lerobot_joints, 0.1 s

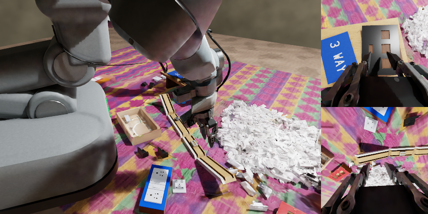R joints -22 22 -51 112 -65 27 -51, 344 -294 173, 21 -1 -98, 0 100 0, 45. L joints 33 -48 17 -81 -86 38 -42, 588 288 168, 51 5 -86, 10 -100 0, 46. Camera -5 -793 663, 28 81 -51, 95 -32 0
{"right_j1.pos": -22.3, "right_j2.pos": 21.6, "right_j3.pos": -51.4, "right_j4.pos": 111.8, "right_j5.pos": -65.0, "right_j6.pos": 27.1, "right_j7.pos": -50.7, "right_grip.pos": 45, "left_j1.pos": 33.0, "left_j2.pos": -48.4, "left_j3.pos": 17.3, "left_j4.pos": -81.4, "left_j5.pos": -85.7, "left_j6.pos": 37.6, "left_j7.pos": -42.1, "left_grip.pos": 45}

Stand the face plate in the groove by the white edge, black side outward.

{"right_j1.pos": -22.3, "right_j2.pos": 21.6, "right_j3.pos": -51.4, "right_j4.pos": 111.8, "right_j5.pos": -65.0, "right_j6.pos": 27.1, "right_j7.pos": -50.7, "right_grip.pos": 45, "left_j1.pos": 32.2, "left_j2.pos": -48.7, "left_j3.pos": 18.4, "left_j4.pos": -80.1, "left_j5.pos": -85.6, "left_j6.pos": 37.3, "left_j7.pos": -41.5, "left_grip.pos": 44}
